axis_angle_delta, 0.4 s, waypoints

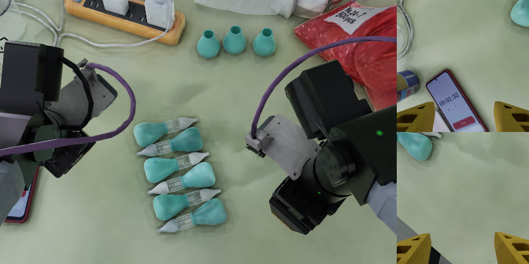R 242 -136 151, 11 9 -99, 71 -70 1, 51. L 352 194 138, 44 5 -90, -64 -68 -35, 48. Camera 58 10 801, 39 -2 -92, -4 -100 0

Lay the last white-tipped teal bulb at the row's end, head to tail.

right position: 0.1 0.6 1.1; rotation: 0.87 -0.49 -0.02 4.1; gripper: 5.1
left position: 0.0 0.0 0.0; rotation: 0.34 0.44 0.83 0.1; gripper: 4.8
